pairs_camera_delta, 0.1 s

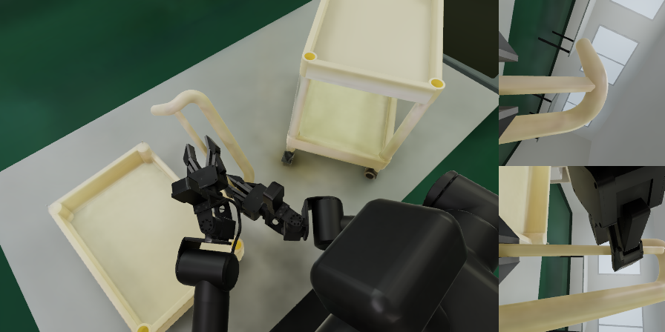R -58 45 861, -80 -50 33, 60 -69 40, 13. L -121 -50 783, -24 -88 40, 89 -37 -27, 46. Camera 980, 0 -51 -86

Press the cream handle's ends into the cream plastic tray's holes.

R: position x=+0 y=+0 z=+0 rotation rx=-0.1 ry=+0.0 rz=-0.1 grip=-13 | L: position x=+0 y=-1 z=+0 rotation rx=+0.0 ry=+0.0 rz=+0.1 grip=-45
